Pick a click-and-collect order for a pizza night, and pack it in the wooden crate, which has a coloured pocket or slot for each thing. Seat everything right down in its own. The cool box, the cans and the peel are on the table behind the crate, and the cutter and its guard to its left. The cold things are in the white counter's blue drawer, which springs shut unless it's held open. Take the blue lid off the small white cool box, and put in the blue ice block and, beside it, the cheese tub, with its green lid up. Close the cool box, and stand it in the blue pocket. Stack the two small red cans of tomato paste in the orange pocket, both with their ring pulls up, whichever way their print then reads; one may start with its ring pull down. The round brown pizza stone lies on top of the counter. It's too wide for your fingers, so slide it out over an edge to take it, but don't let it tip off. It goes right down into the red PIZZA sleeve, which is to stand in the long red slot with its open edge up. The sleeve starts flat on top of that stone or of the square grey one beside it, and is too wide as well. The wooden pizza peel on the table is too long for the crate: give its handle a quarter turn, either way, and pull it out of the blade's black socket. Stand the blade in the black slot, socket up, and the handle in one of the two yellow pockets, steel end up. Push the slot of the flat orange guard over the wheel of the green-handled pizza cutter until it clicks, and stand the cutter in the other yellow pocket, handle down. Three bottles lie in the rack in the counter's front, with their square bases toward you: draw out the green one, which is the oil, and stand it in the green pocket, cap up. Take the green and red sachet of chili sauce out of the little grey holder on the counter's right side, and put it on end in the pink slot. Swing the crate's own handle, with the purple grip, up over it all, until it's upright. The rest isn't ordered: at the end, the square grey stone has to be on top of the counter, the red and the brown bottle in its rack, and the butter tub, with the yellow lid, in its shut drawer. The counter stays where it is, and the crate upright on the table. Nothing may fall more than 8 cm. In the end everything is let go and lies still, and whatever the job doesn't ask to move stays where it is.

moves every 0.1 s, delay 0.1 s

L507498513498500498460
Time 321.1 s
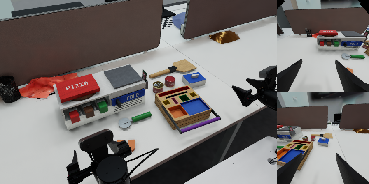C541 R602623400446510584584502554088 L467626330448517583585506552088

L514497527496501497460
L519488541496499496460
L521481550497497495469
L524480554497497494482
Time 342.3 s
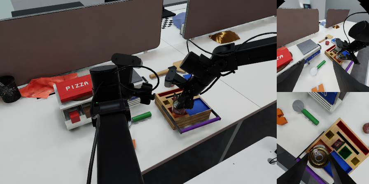C541 R541638385463591517539498592053 L499600369528534590595501470074

R499498500
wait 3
R500502501
R500505503
R500507502
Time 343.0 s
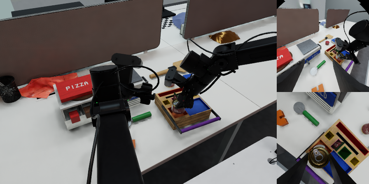C541 R541637385462591518539499592053 L499600369528534590595501470074

R501509501
R501511499
R501512499
R501511500
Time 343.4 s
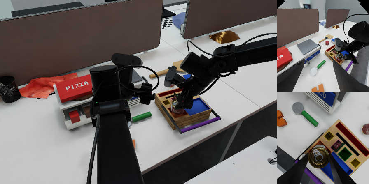C541 R541639385461590518539499592053 L499600369528534590595501470074

R501511500
R501511500
R501511500
R501511500
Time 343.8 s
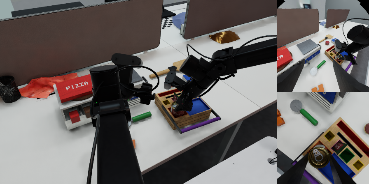C541 R541641386461590518539499592053 L499600369528534590595501470074

R501512500
R501511499
R501508499
R501506500
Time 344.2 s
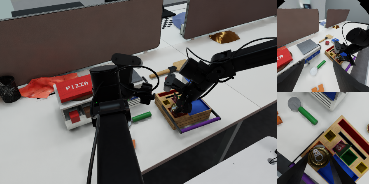C541 R541644386461590518539499592053 L499600369528534590595501470074

R501505500
R501505499
R502505499
R502504499
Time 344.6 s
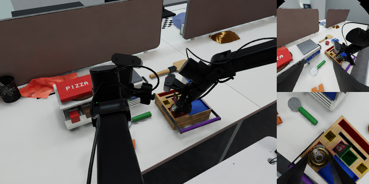C541 R541644386461590518539499592053 L499600369528534590595501470074

R501503500
hold
hold
hold
R500501500500500500521
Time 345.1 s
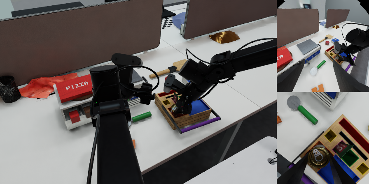C541 R541645385461591518539499592053 L499600369528534590595501470074

R501501500500500500521
R501501500500501500517
hold
hold
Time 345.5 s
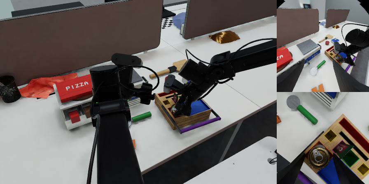C541 R541645386461591518539499592073 L499600369528534590595501470074

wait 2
R504491498
R508482497
R511468504
R512459512500502499500
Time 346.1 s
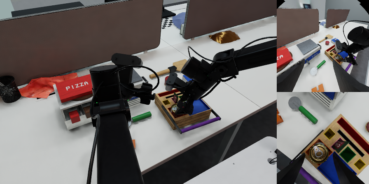C541 R543639385461590518540499592073 L499600369528534590595501470074

R508468534499504499500
R505483551499506498500
R504496561499506498500
R502499560499505498500
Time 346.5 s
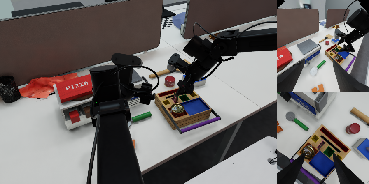C541 R544630401463590522547498588073 L499600369528534590595501470074

R500500561499504499500
R500501561499504500500
R500508559499505500500
R500513558499506499500
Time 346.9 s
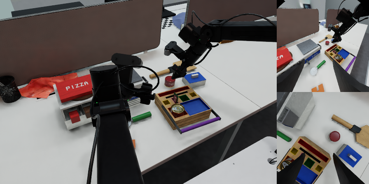C541 R544630427465590525555498584073 L499600369528534590595501470074

R499532544499506499500
R500548532499505500500
R498533516499503500500
R497510506
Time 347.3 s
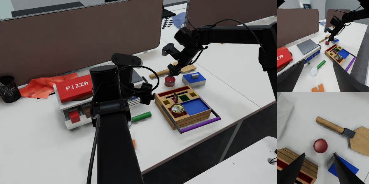C541 R545644443469591526561498579073 L499600369528534590595501470074

R497496502
R497496501
R498497500
R498497500
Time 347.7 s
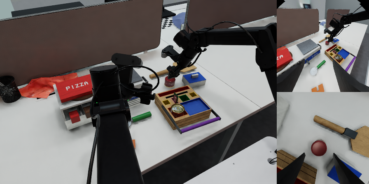C541 R545645444469591527562498579073 L499600369528534590595501470074

R499498500
R499498499
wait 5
R499508500
R498514501
R497517501
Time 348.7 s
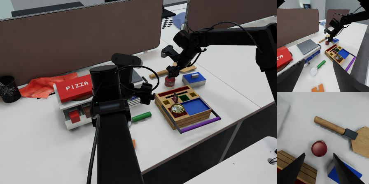C541 R544646444468591527562498579073 L499600369528534590595501470074

R497514501
R498514501
R498513501
R498514502
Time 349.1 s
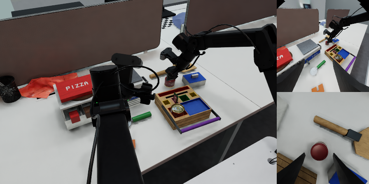C541 R543649445468591528562498579073 L499600369528534590595501470074

R498514501
R498513501
R497512502
R498511502
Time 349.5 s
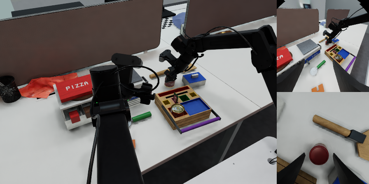C541 R542652445468591527562498579073 L499600369528534590595501470074

R499508501
R499505501
R499504500
R500505500
R500505500
R500505500
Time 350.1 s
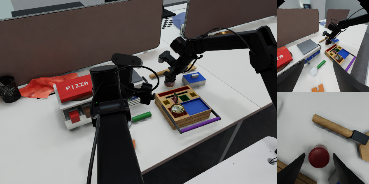C541 R542653446468591527562498579073 L499600369528534590595501470074

R501504500
R501502500
hold
hold
R500501500500500500460
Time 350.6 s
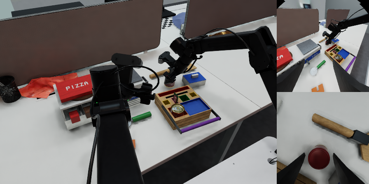C541 R542654446468591527562498579073 L499600369528534590595501470074

R500501500500500500460
R500501500500500500460
R501501500500500500460
R500501500500500500460
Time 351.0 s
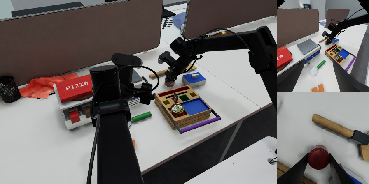C541 R542654446468591527562498579052 L499600369528534590595501470074

R501501500500500500460
hold
hold
hold
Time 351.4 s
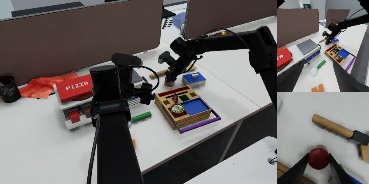C541 R542654446468591527562498579052 L499600369528534590595501470074

hold
R500494496498500500490 L502500503493499493500
R500486493496500501490 L505500506487499486500
R495470491495502508490 L509500509478498477500
R488454491497504516490 L511500511473497470500
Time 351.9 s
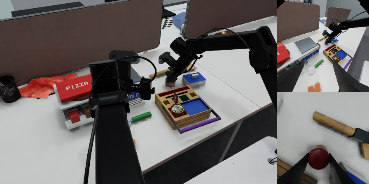C541 R542653443467592523562503578052 L500599372532542585595482474074

R483441483495507527490 L512501511470496467500
R482440475492509534490 L513502510469496466500
R484443469489511537490 L513501509469496466500
R486444468489512538490 L513500508468496466500
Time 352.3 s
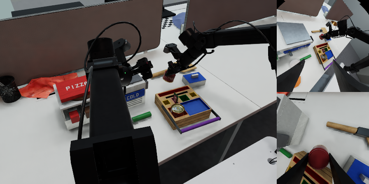C541 R538637435444580520565528570052 L504599377545554571582444490074

R487443467489512538490 L514499508469496466500
R488441468490512539490 L514498508469496466500
R489441468490513539490 L514497508469497466500
R492440470490514539490 L513496508469497466500
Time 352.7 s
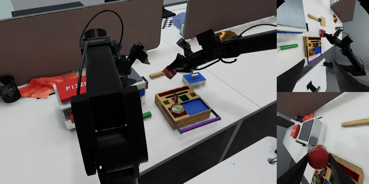C541 R536622421419554522556565551052 L508598382565555553552417522074

R494440470490515539490 L514495508468497466500
R496440470490515540490 L514493508468496466500
R495450462489510536490 L514493509469496466500
R494460456489506531490 L514492510469497465500
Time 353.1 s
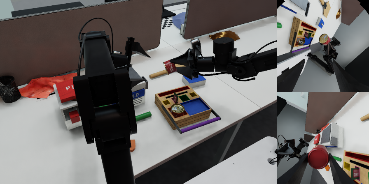C541 R534606404407516533526592529052 L513597388584539538510421561074

R495472472494503520490 L523495511477498474500
R499479493499502511490 L532498512485499482500
R502483505502503506490 L524496508493500491500
R501486503502501504490 L509491502498500495500
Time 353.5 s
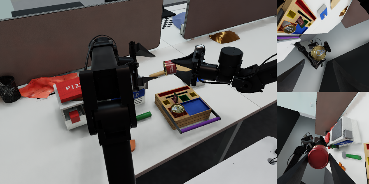C541 R532602396406506534514597522052 L522598393591526532491437577074

R501486502502501504490 L499492499
R500487501502501504490 L500494497
R500488501502501503490 L501494497
R500492501 L501495497
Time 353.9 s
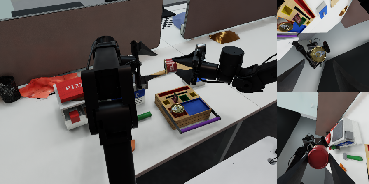C541 R532600397406504535512597523052 L522598393591525533489438577074

R500496501 L501495497
L501497498
hold
hold
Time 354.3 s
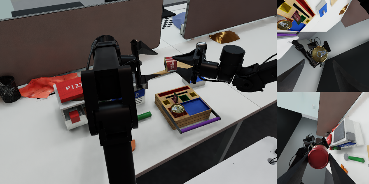C541 R532599397407502535511597524052 L522596393591524533489437577074

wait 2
L508502503
L514503505
L515504507
L508503506
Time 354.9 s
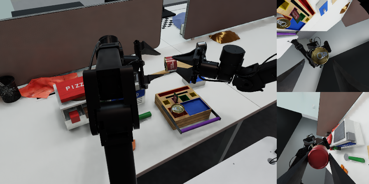C541 R532599397407502535511597524052 L526597393592523531489438578074

L505503506
L506504505
L508504505
L507504505
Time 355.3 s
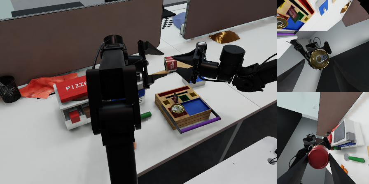C541 R532599397407502535511596524052 L529598394592523532489438578074

L506503506
L506503506
L505504505
L503504504
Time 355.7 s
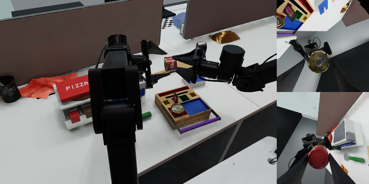C541 R532599397407502535511596524052 L531598395592523532489438578074

L500504503
L499503503
L499503503
L499503503
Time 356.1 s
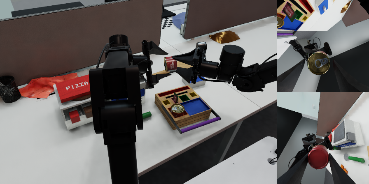C541 R532599397407502535511596524052 L531598396592523532489438578074

L500502502
L500502502
hold
hold
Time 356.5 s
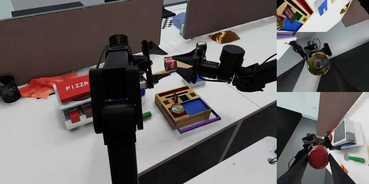C541 R532599397407502535511596524052 L531598396591524533489437577074

L500501500500500499460
L500501500500500499460
L500500500500501499460
L500499500500501499460
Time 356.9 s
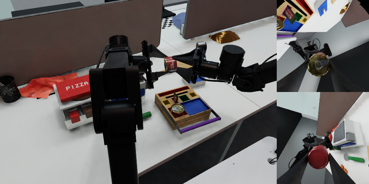C541 R532599397407502536511596524052 L531599396591524533488437577054

L500499499500501499460
L500499499500500500460
hold
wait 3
R500499500500500500522
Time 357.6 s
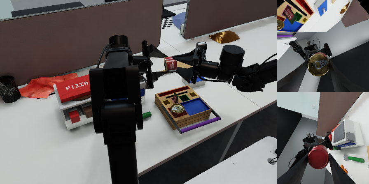C541 R532599397407502536511596524052 L531599396591524533488437577054

R500499500500500500522
R500500500500500500518
R500503499
R500503499
